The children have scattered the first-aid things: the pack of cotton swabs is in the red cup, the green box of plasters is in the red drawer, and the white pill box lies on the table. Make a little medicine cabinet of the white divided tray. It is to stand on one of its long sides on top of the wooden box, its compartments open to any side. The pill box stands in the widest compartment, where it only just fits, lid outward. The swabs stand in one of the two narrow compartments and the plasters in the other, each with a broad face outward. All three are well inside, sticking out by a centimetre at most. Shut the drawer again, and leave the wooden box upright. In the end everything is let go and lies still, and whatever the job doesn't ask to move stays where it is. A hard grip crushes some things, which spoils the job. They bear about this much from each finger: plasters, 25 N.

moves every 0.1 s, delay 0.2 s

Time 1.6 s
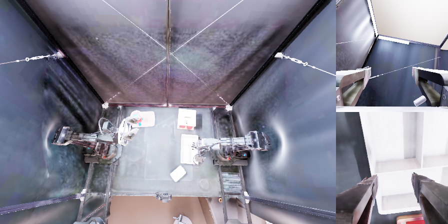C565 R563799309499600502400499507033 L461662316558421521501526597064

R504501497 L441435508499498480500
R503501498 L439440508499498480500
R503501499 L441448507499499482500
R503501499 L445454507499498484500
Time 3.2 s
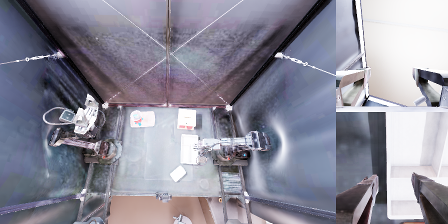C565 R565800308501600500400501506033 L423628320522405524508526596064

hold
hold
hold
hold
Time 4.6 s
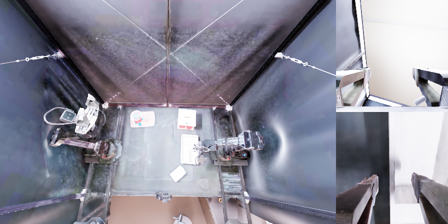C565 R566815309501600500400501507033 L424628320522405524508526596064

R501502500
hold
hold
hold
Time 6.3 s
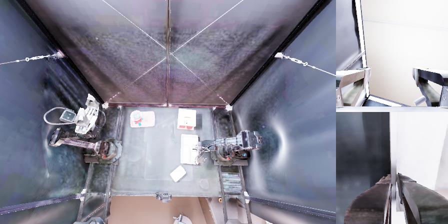C565 R565816310501600501400501507002 L424628320522405524508526596064

R452500506
R451499507
R451499507
R450499507
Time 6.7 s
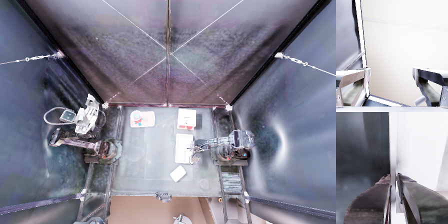C565 R551816311502600501400502507002 L424628320522405524508526596064

R450498508
R450498508
R450498508
R450498508
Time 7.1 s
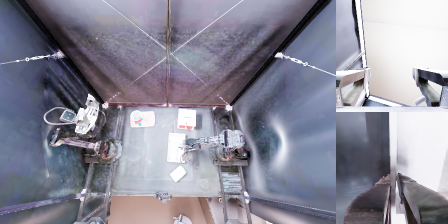C565 R535817313502600501400502507002 L424628320522405524508526596064

R450497508
R456497507
R461496507
R475496506
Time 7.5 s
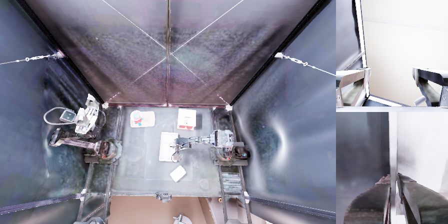C565 R520817315503600501400503507002 L424628320522405524508526596064

R486496504
R493497503
R494496503
R494496503
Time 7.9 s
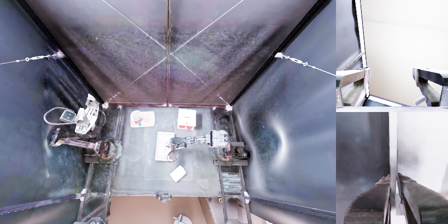C565 R515817315503600501400503507002 L424628320522405524508526596064

R494496503
R496496503499500502529
R496496503499501502529
R497497502500501501520
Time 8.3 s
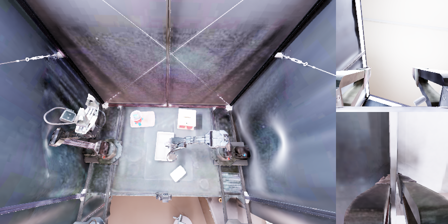C565 R514817315502600500400502507017 L424628320522405524508526596064

R498497501500500501505
R499497500
R499498500
R500498500
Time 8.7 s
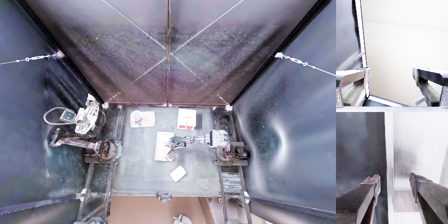C565 R514816316501600500400501507029 L424628320522405524508526596064

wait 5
R500485501
R500471501
R502462497
R503460493
R513476476488507505500
R522492460475514510500
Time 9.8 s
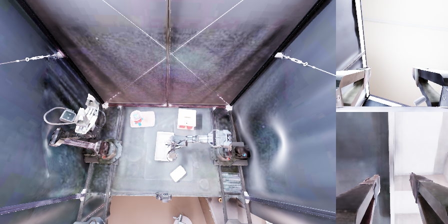C565 R515806316501600500400501507029 L424628320522405524508526596064

R528505452467525514505
R530510453465534515505
R532512451468540513505
R534513449471543511500
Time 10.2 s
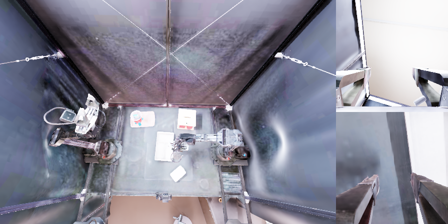C565 R523804301481593468406492532033 L424628320522405524508526596064

R535515449480537506500
R538516447486530502500
R534516455492518498500
R528515467496510496500
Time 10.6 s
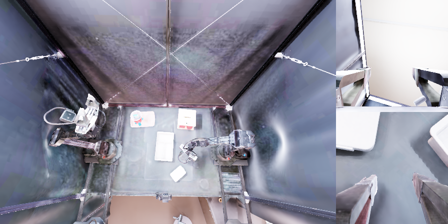C565 R534806284453578460431495572035 L424628320522405524508526596064

R518512483498505496500
R511510492499502497500
R507509496499500497500
R507508497500499497500
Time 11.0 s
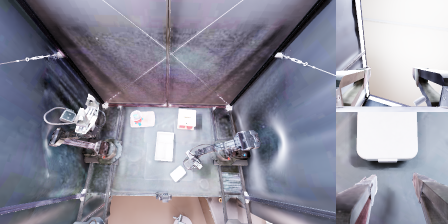C565 R539808276449577462438498578035 L424628320522405524508526596064

R507508497500499497500
R507508497500499497500
R506507497500499497500
R504506498
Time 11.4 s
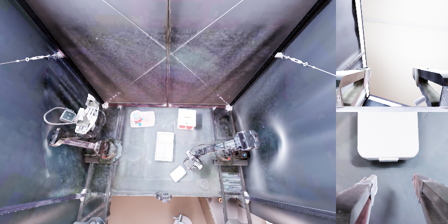C565 R540809276450577461438498578035 L424628320522405524508526596064

R502504499
R501502499
hold
hold
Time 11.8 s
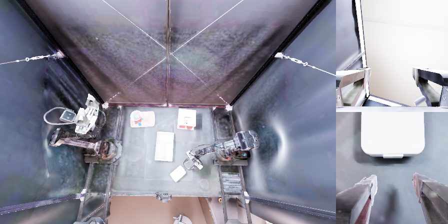C565 R541810276451578461437499578035 L424628320522405524508526596064

hold
hold
R499503499
R498506499
R497508498
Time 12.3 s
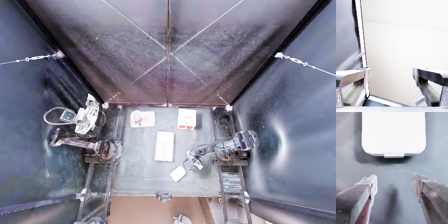C565 R541810276452578461437500578035 L424628320522405524508526596064

R496508499
R496507499
R496507499500501501500
R494506498
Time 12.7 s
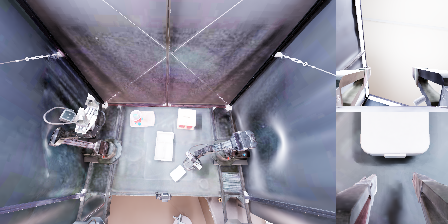C565 R540814275452579461437500578035 L424628320522405524508526596064

R495506498
R496502499
R497500500
R493497497
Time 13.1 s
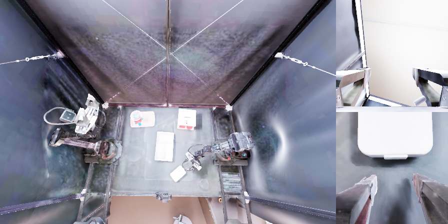C565 R540816275452579461438500578035 L424628320522405524508526596064

R490496496
R488495494
R488495494
R488495493
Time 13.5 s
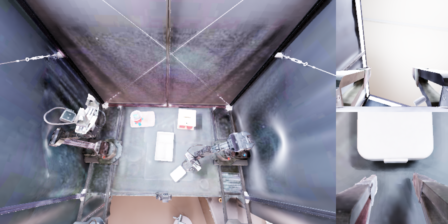C565 R538816273452579461438500578035 L424628320522405524508526596064

R488495493
R491496496
R493496498
R495496499
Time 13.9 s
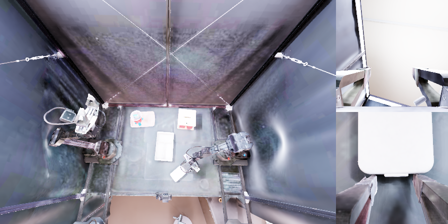C565 R536816272452579461437500578035 L424628320522405524508526596064

R495496499
R495496499
R495496500
R497497500
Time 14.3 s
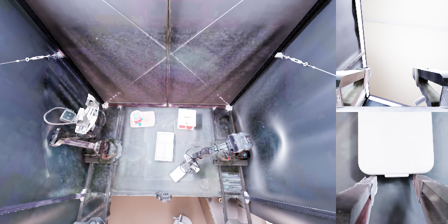C565 R536815272452579462437500578035 L424628320522405524508526596064

R497498500
R498498500
hold
hold
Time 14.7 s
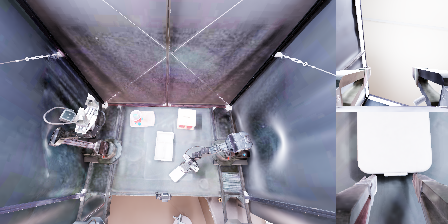C565 R535815271451578461437499578035 L424628320522405524508526596064

hold
R499499500500501500464
R500500500500501500464
R500500500500500500478
R501500500500500500479
